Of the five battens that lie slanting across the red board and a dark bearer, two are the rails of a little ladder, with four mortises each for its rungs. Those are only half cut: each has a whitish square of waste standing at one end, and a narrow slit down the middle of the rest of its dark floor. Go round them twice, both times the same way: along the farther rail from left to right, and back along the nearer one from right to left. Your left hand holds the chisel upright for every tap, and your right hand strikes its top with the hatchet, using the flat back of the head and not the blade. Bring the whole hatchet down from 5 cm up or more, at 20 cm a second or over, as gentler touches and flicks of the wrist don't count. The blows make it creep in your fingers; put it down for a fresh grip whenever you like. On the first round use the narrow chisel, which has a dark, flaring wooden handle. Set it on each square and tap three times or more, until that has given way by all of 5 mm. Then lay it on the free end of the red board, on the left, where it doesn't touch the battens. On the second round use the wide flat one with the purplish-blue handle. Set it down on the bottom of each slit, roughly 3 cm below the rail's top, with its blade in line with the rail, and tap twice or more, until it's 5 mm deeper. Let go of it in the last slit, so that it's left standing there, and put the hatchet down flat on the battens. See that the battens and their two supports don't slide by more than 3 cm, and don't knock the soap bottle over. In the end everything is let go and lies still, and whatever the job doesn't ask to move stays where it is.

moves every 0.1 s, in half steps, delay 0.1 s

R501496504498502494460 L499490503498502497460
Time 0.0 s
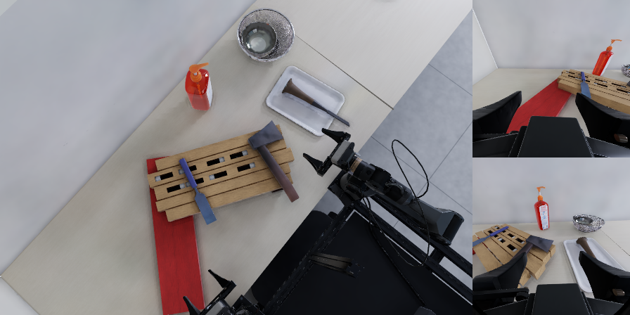C579 R563790320423528557560504580101 L472787210431523569570500571100

R504492509498504489460 L502482506496502493460
R506484520496508476464 L499458517489506488460
R508472530495512467483 L497440528484508484480
R506466542494512458494 L493430541482512481493
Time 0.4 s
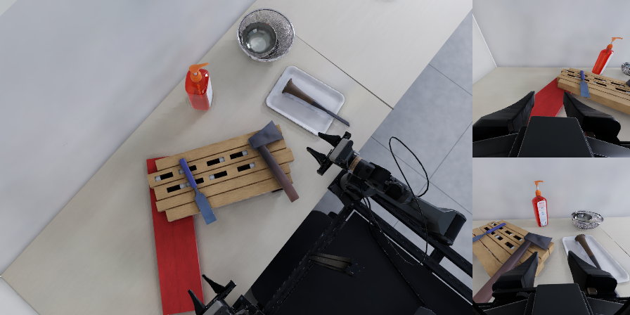C579 R564790321427536557562502578055 L472783211433528568571500570050

R506466549493512454500 L490428550481512479500
R503472555492510452500 L487436559480512477500
R501476559489508452500 L483442564480512477500
R499484563483506453500 L480454571478512478500
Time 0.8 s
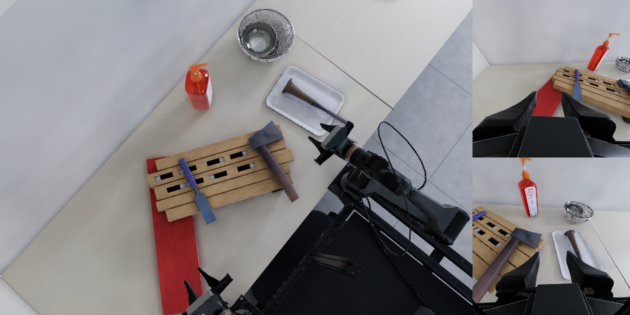C579 R564786329443556560567490574052 L470772219441543568576500566047

R495488564480504456500 L481460575478512478500
R494496569477502458500 L481470580478512478500
R494502574475502459500 L481476583479510480500
R497512579473500460500 L480484585479510480500
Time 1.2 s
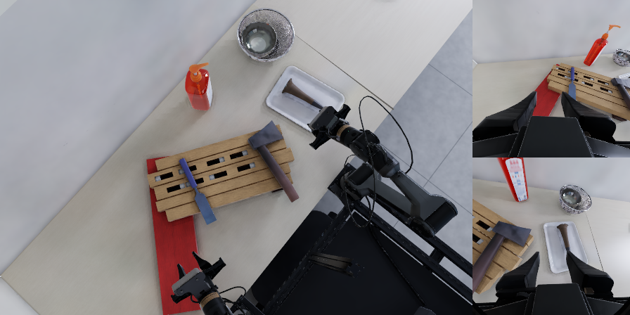C579 R564785339461576553565482574052 L466765231451557565579499561047

R497520579472500461500 L481490587481510482500
R503528580469498465500 L484498588480508485500
R505534579469498468500 L487504588480510485500
R510538575469496472500 L487516588480508485500
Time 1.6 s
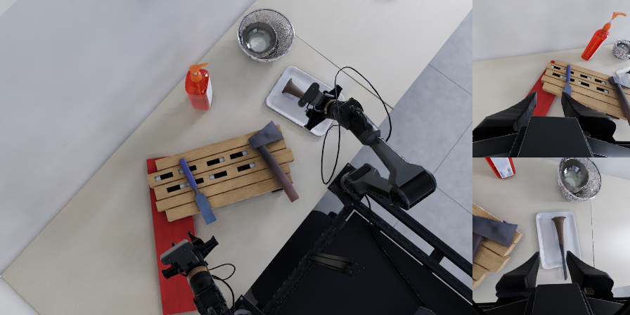C579 R563789352480591537561482577052 L463765245460569560582498557047

R512544572467496476500 L487516585481508486500
R516550567467496479500 L493524587481508486500
R519554564466496482500 L495528585481508486500
R518550553471496486500 L500536582481508486500
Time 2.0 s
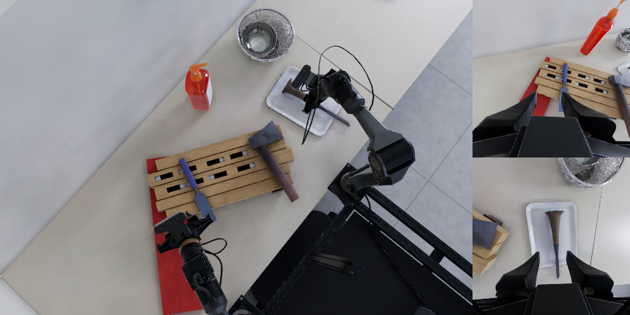C579 R565798364493598519558488581052 L460768259468578553585498553047

R517544544476496490500 L501538581479508487500
R512526528484498494500 L505544579482508488500
R507512517491498497500 L508548577482506488500
R503502508 L511550570483506490500
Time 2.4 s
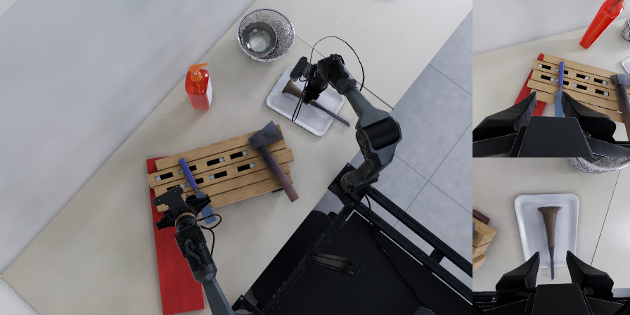C579 R567805371499600507556495583052 L460775272476586545587499549047

R502498506 L512546562485506488500
R502498503 L511536548487504492500
R502498503 L511530538490504492500
R502498503 L513526530492504496500
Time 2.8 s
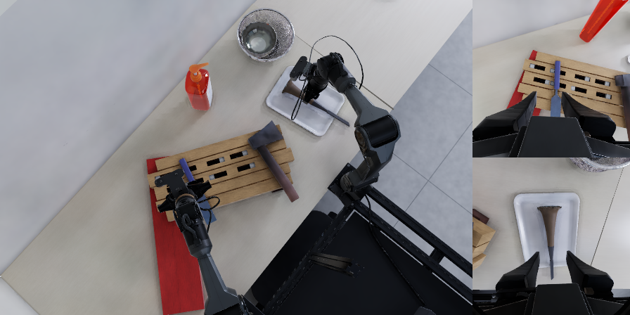C579 R568805371499600506555495583052 L460782281481590538588499547047

R502498503 L512522525494502494500
R501498504 L511518524495502496500
L509514521
L508512516498502497500
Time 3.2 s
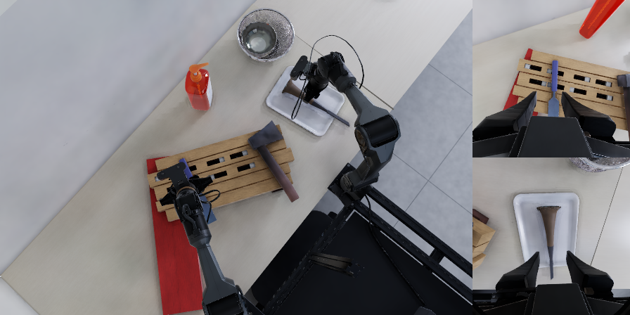C579 R568805371499600506555496583052 L461786285483592535589499545047

L508512516495502496500
L508512516
L510512515
L509508511
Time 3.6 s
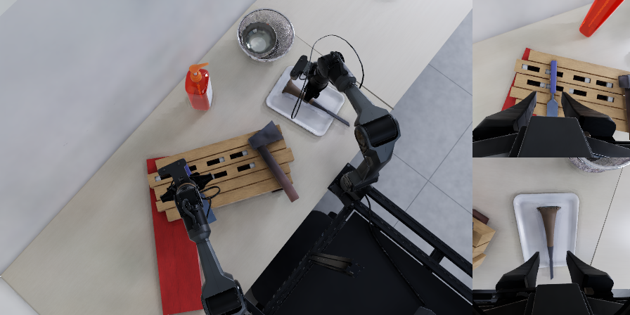C579 R568805371499600506555496583052 L462788287484593534589499545047

L507502507
L506500506
L506498506
L505500504
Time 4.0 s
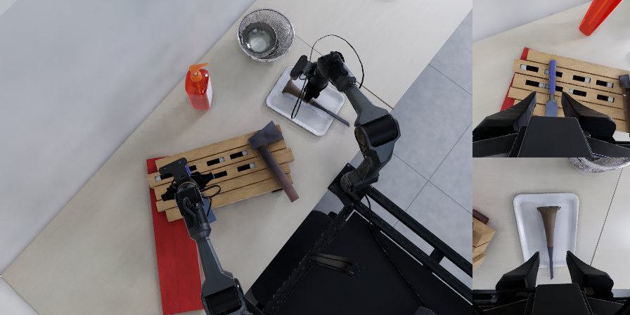C579 R568805372499600506555496583052 L462789287484593533590499544047

L504500502
hold
hold
hold
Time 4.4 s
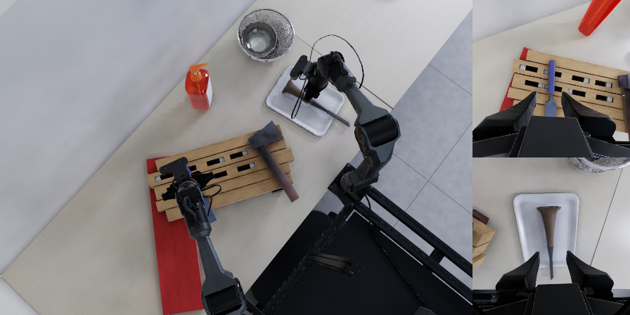C579 R568805372499600506555496583052 L462789288485593533590499544047

R502510499 L499510503496500498500
R503520498 L499520506493500497500
R508544494496500498500 L499544510489500495500
R511566491494498499500 L499564513486502493500
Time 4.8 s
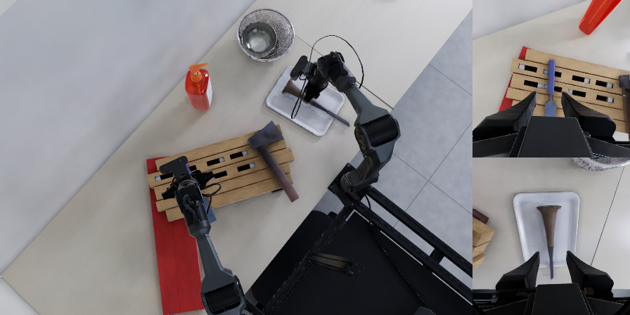C579 R568806371499600505555496583052 L462791288486594531590499545047

R514580488494498499500 L500576514483502492500
R514584488494496499500 L499580513480502492500
R512574492 L499570510484502494500
R507564496 L500560507487502494500
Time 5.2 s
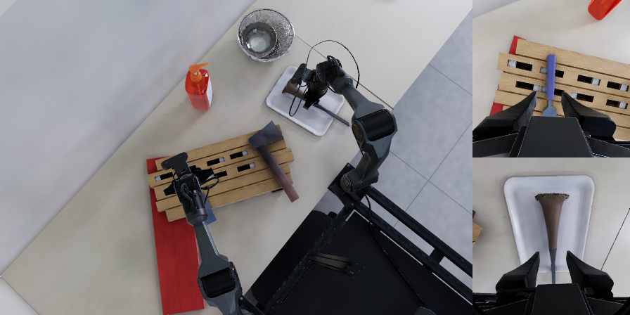C579 R570818369500600500554500584052 L462803291490597522589499545047

R503554498 L499548506491502497500
R500550500 L499542506493502497500
R500542500 L498532504494502499500
R500534500 L498526504
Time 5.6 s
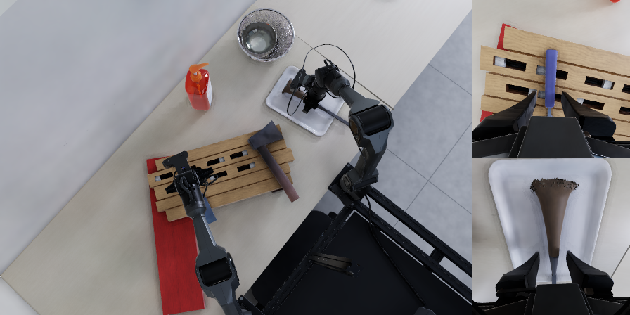C579 R571826368501600500554500584052 L462812291493598516589499545047

R500522500 L498516504
R500514500 L498508504
R499508498 L498502504
R499506498 L498500504
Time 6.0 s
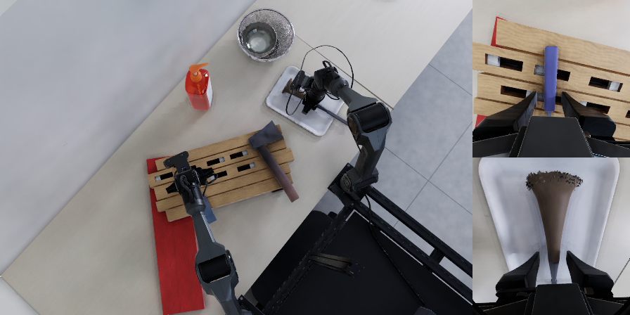C579 R571829368500600500554500584052 L462815291493599514589500545047

R501506497500500500460 L498498504501502502460
R501506497500500500460 L498498504501502502460
R499506498500500500463 L498500504501502502469
R499504498500500500476 L497500502500500500481
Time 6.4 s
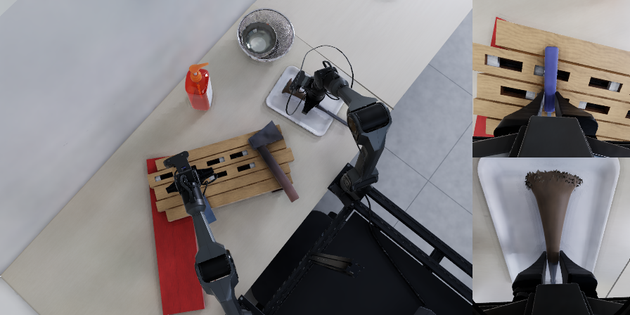C579 R571829368500600500554500584025 L462815291493599514590500545020

R499504498500500500476 L497498502500500500481
R499504498500500500476 L498498501500500500481
R499504498
R499504498
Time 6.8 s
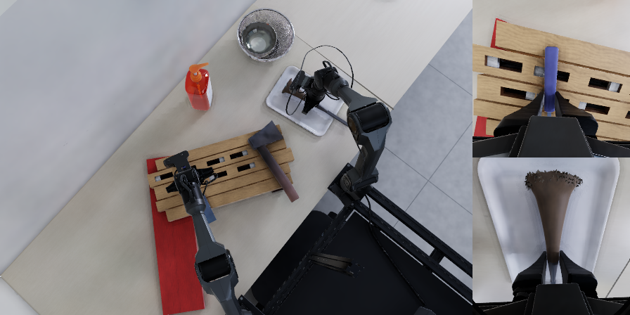C579 R571829368500600500554500584025 L462815292493599515590500544020

R499494498 L500490500503500501490
R500484500 L499480498
R498460501 L499456496507500503490
R498436501 L503432493511500505490
R498416501 L502414489513500506490
R497402507 L504410485516500506490
R497414509507500503490 L506430484511500505490
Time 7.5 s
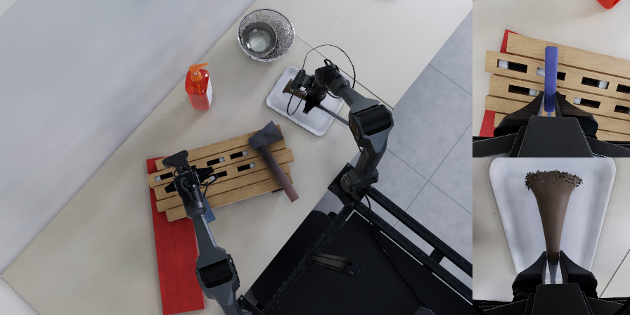C579 R571824367501600498554501584025 L462807292491598520590499544020

R498432508506500501490 L504450485507500503490
R500452507 L502470489
R500464507 L503482491
R501468509 L503486491
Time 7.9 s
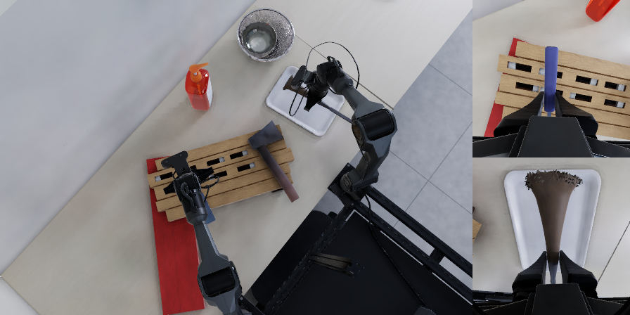C579 R571818367500600498554501584025 L462801291490597524590499544020

R499468510506500501490 L503486491
R501468512506500501490 L503486491
R501468512507500503490 L503486491
R499476510506502501490 L502488492
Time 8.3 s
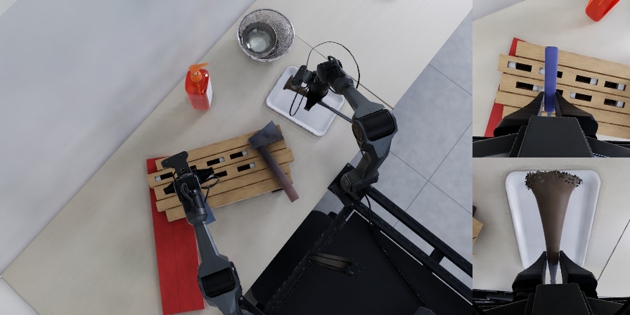C579 R571816368500600499554501584025 L463800291490597524590499544020

R502486506 L501492494
R501494502 L501498497
hold
hold
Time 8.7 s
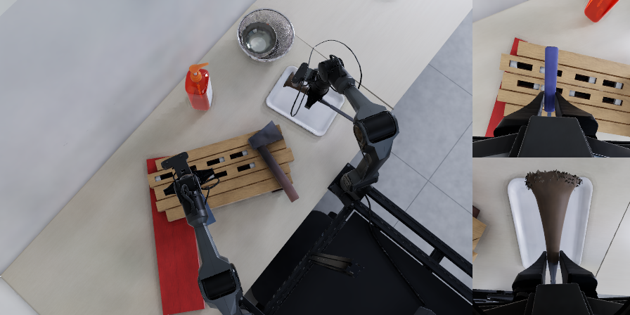C579 R571814368500600500554500584025 L463799290490597524590499544020

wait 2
R494494494500498500490 L492502496
R486490490 L486502493
R472476476501492502490 L469504482498500501490
R457466461501490502490 L452506475498502501490
R448458448501486502490 L440508468498502501490
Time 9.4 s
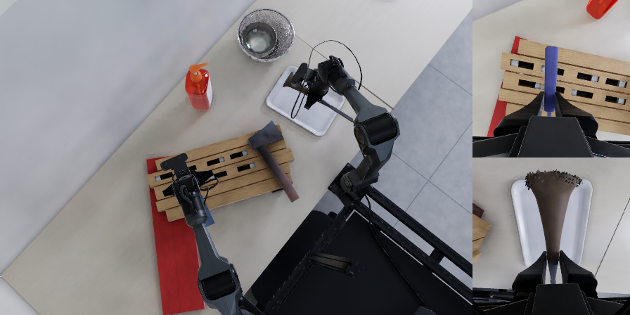C579 R569811367499600501553499585025 L461800288490597523590499543020

R447458439501486502490 L437508463497502499490
R451458434498486501490 L438508462
R456460431498488501490 L441508462498502501490
R458468430497488499490 L443510461
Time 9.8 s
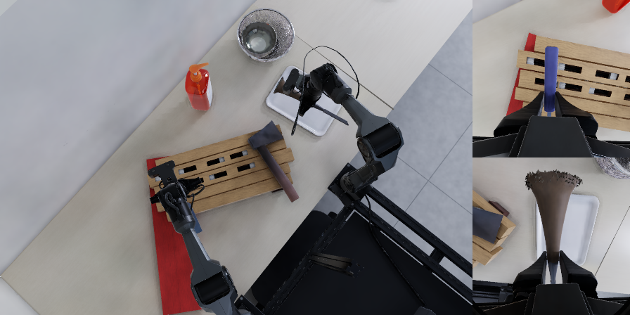C579 R560803359498600503547498588025 L451801282490597520591501542020

R455472429497488499490 L443508461498502501490
R449486428499486498490 L442508460
R447494427499486498490 L443506459500502500490
R445500429499486498490 L444508456
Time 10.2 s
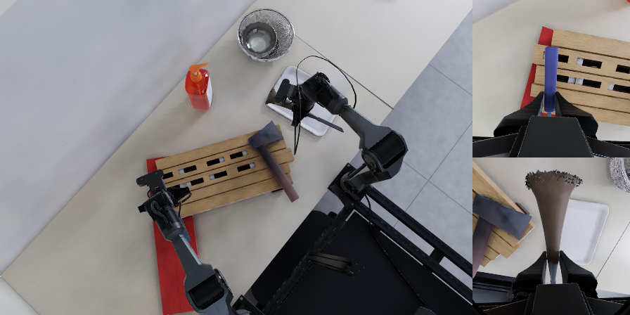C579 R552797348497600503540498591025 L443803274490598518591502541020

R445504429499488498490 L447508456500504500490
R447504425500488500490 L447508454
R450504422500488500490 L447508454
R454504420500488500490 L450510454502502499490
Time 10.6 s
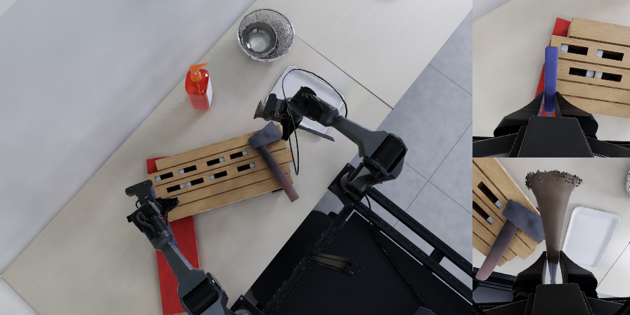C579 R543797337497600504534498594025 L435805266491598516592502539020

R457504421500488500490 L452514453
R462506417500488500490 L454520454500502500490
R466504417500488500490 L456526452
R469504415498488501490 L458528451
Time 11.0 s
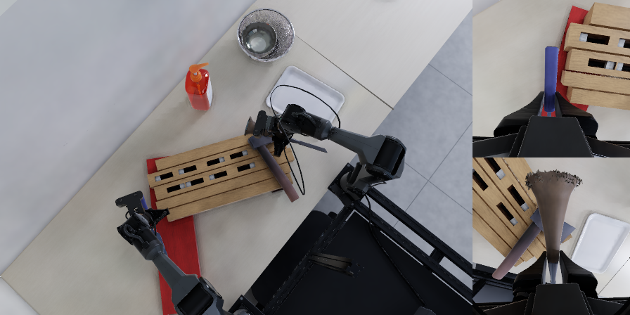C579 R536796324496600504527497596025 L427807258492598515593501538020

R472504415499488503490 L458530451502502499490
R472504415501486502490 L461532449
R470504416501486502490 L463532448
R461506420501486502490 L464538447
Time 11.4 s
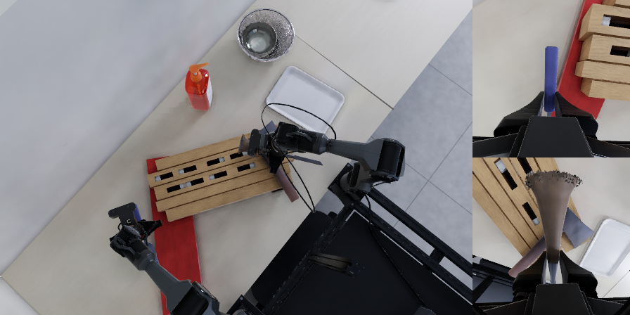C579 R531796310495600504521498598025 L422811249493599515593501537020

R454506425501488502490 L466538446500500500490
R448506426501488502490 L468538445
R445510426503486501490 L469538444
R450512422503486501490 L473540441
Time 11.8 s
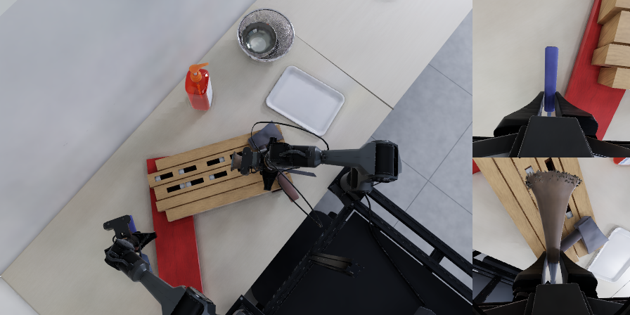C579 R524795298493600504514497599025 L417815240493599515593502536020

R454512420503486501490 L473540438501500497490
R460514419502488499490 L476540439
R463514416500488500490 L478540438
R469514415502488499490 L482538445
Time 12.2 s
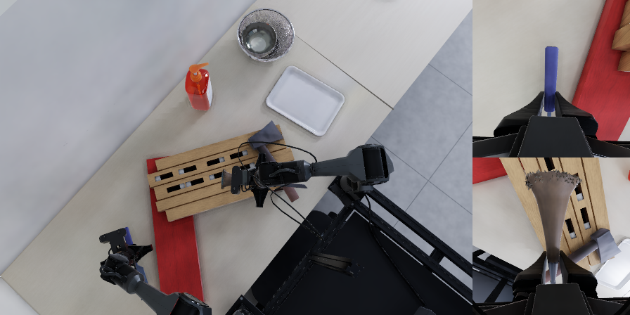C579 R517796285492600504507496600025 L413819230493599515594501535020

R473516412503488501490 L485536452
R475518413503488501490 L490528468
R476522415503488501490 L492522481
R474532419503488501490 L496516491
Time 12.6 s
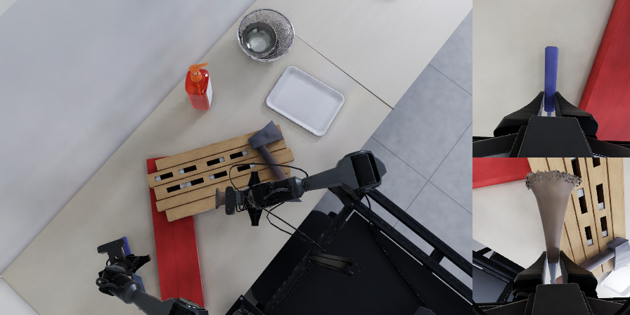C579 R512798272490599504501496600025 L412822223493599515594501535020

R471540421503488501490 L498514497
R469548425501488502490 L498514497
R466550424499486503490 L498514497
R467556429501488504490 L498514497
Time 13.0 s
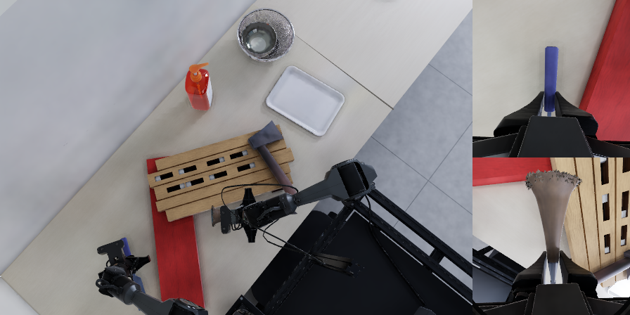C579 R509803260492600505495495600025 L411823222493599515594501535020

R470556438501490504490 L499512498
R478546452501492504490 L499508498
R482544466501494504490 L500504500
R485540474501494504490
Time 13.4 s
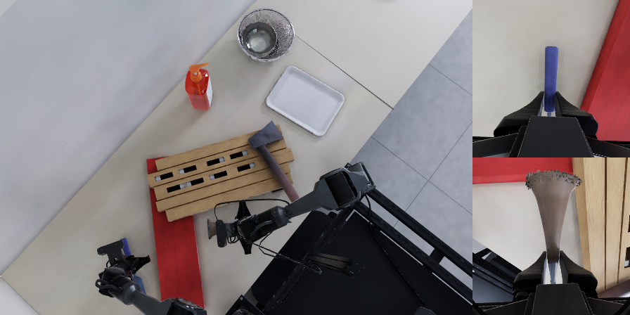C579 R506811252491599505490494599025 L411824222494599516593500536020

R487538477501494504490
R489536481499494503490
R493532483
R496526486
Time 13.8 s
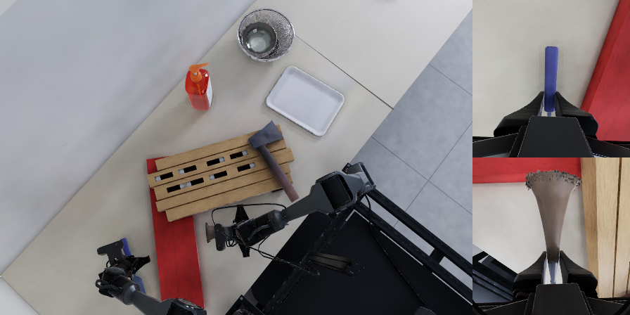C579 R504815250490599505489494599025 L411824222494599516593500536020

R498526487
R498528487
R498530487
R501532487
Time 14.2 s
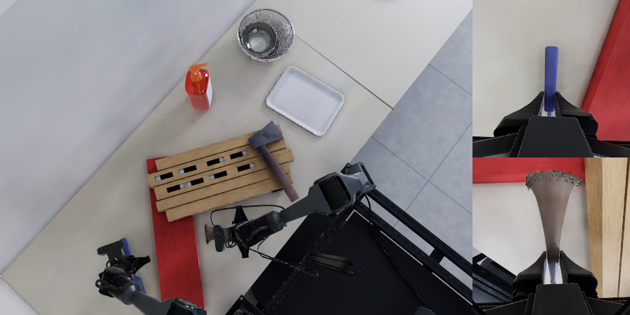C579 R503817249489599504489494599025 L411824222494599516593500536020

R502526489
R502520492
R502516492
R500514493
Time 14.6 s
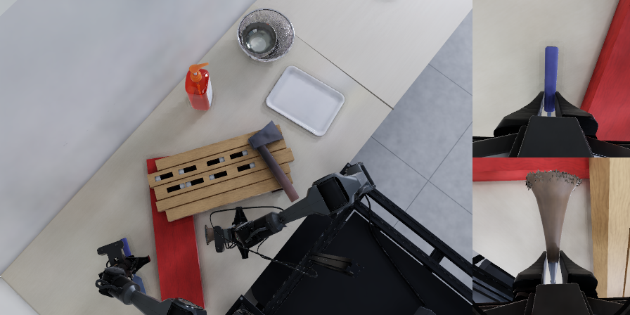C579 R503819248490599504489495599025 L411824222494599516593500536020

R500514493
R500514493
R501512494
R502508496
R502504499
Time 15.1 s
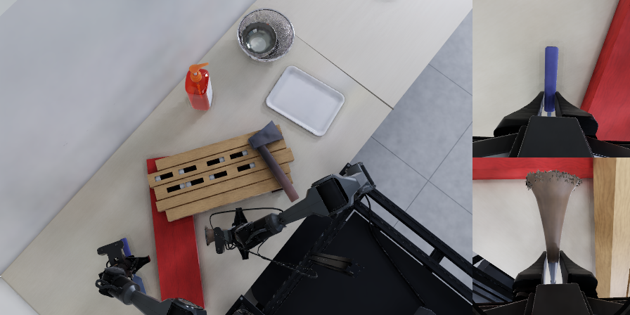C579 R503821247489599504488494599025 L411824222494599516593500536020

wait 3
R500504500 L500506500
R500510500 L500510500
R498522501 L498522501498502501490
R497530499500498500490 L498530501
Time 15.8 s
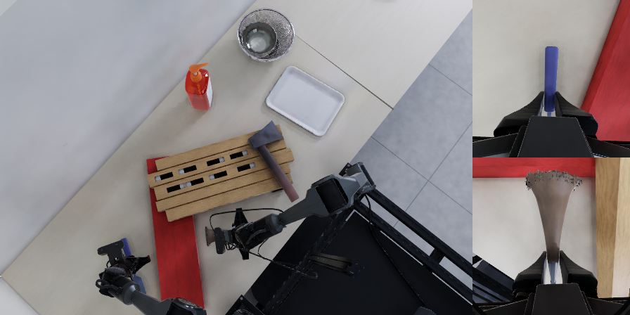C579 R504822247489599504487494599025 L411825222494599516593500536020

R497536499 L498536501
R499538498 L499538503
R500530500 L499530503
R498522501 L501520504
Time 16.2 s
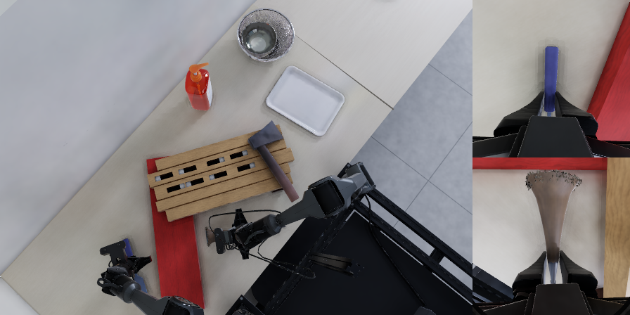C579 R504828247489599504487494599025 L411831221494599515593500536020

R498512501 L501510504
R498506501 L501504504
L501502504500502500524
L501500504500502500524
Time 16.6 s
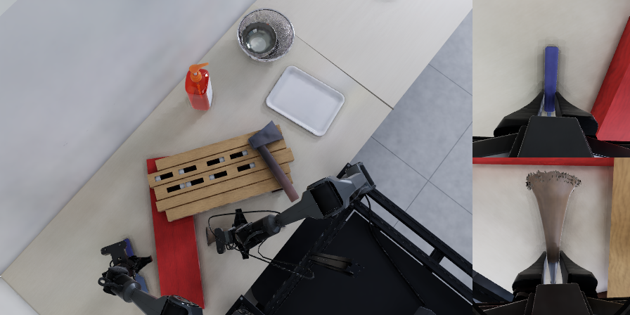C579 R504830247489599504486494599025 L411833221494599515593501536022

L501500504500502500519
hold
hold
hold
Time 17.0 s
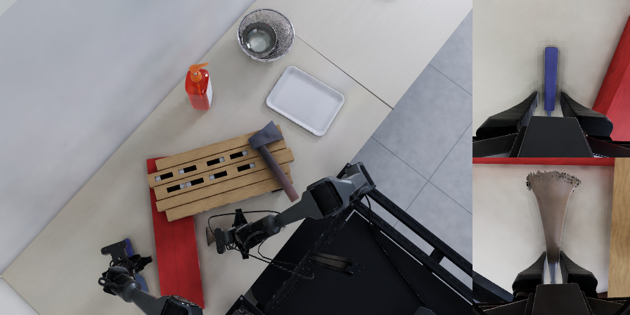C579 R504830247489599504486494599025 L411833221494599515593501535042

hold
R500500500500500500524
R500500500500500500524
R500500500500500500520
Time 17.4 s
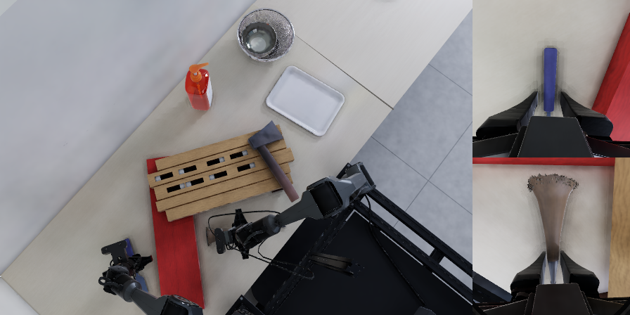C579 R503830247489599504486494599036 L411833222494599515594501535042

hold
hold
hold
hold
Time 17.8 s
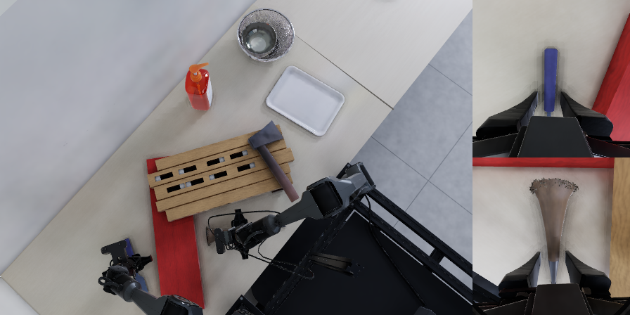C579 R503830247488599504486494599047 L411833222493599515594501535042

R503494501 L502494499
R503488501 L502488499
R504466502 L502464499
R504444502 L500442500
R504420502 L502418499
R504410502 L501406497
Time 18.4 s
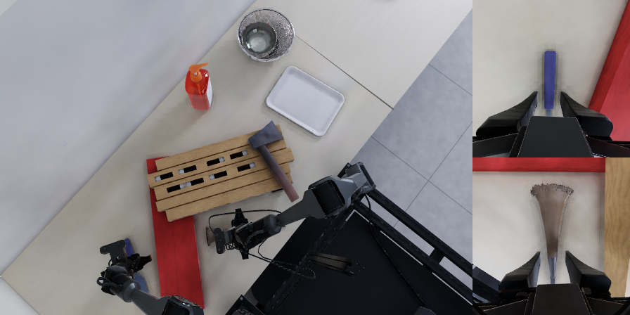C579 R503825247488599505487494599047 L411828223494599516594500535042

R506416516500506500500 L513416506497494499500
R509424528500512500500 L525428512498490497500
R510442544501520502512 L539452527497482495509
R510458554502526503512 L543470532498480494509
